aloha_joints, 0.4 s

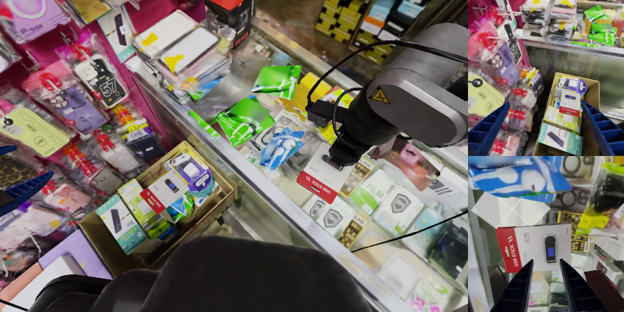R joints -119 -76 91 -101 67 -89 83, 372 -225 72, 5 -3 -100, 84 -54 6, 38. L joints 47 57 92 -123 -56 -81 -65, 238 411 164, 74 -33 -59, -40 -92 1, 102. Camera 128 -6 587, 38 5 -92, 12 -99 0
[0.826, 0.992, 1.601, -2.154, -0.972, -1.410, -1.132, 1.00, -2.081, -1.330, 1.583, -1.766, 1.161, -1.561, 1.442, 0.37]

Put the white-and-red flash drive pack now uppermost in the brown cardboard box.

[0.826, 0.992, 1.601, -2.154, -0.972, -1.410, -1.132, 1.00, -2.067, -1.343, 1.598, -1.772, 1.178, -1.537, 1.419, 0.37]
